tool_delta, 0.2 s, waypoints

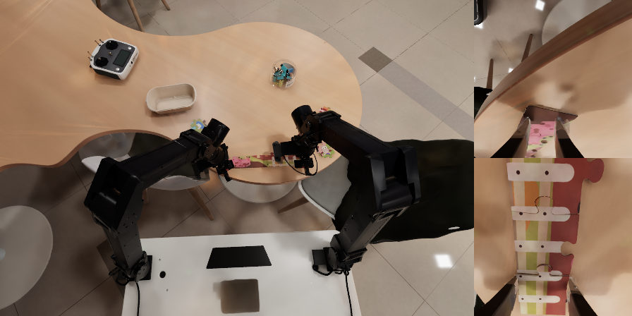R 209 790 329, -1 100 -1, -3 1 100, 44. L -40 789 314, 32 94 12, -37 1 93, 23. Camera 805, -1 92 39, 100 1 0

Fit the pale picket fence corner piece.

R500501498499500500495 L500500500500500500499
